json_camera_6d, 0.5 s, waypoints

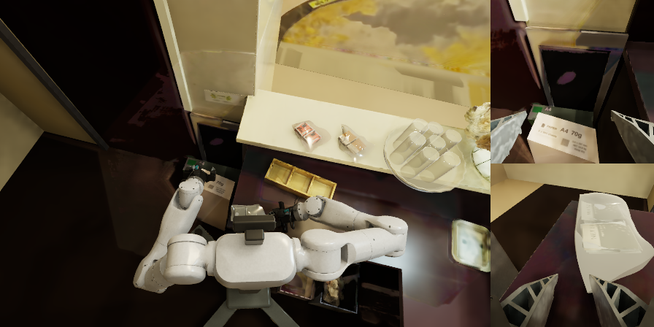R 102 270 1280, -82 31 48, -7 -89 46, 30. L -194 24 1277, 7 -42 91, 99 10 -3, 83. Camera 1279, 0 -46 -89
{"right": {"position": [0.102, 0.270, 1.280], "rotation": [-0.568, -0.345, -0.747, -0.068, -0.885, 0.460], "gripper": 0.030}, "left": {"position": [-0.194, 0.024, 1.277], "rotation": [0.081, -0.903, -0.421, 0.994, 0.103, -0.029], "gripper": 0.083}}

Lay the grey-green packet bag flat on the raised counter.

{"right": {"position": [0.085, 0.274, 1.282], "rotation": [-0.566, -0.346, -0.748, -0.069, -0.885, 0.461], "gripper": 0.000}, "left": {"position": [-0.194, 0.024, 1.277], "rotation": [0.081, -0.903, -0.421, 0.994, 0.103, -0.029], "gripper": 0.083}}
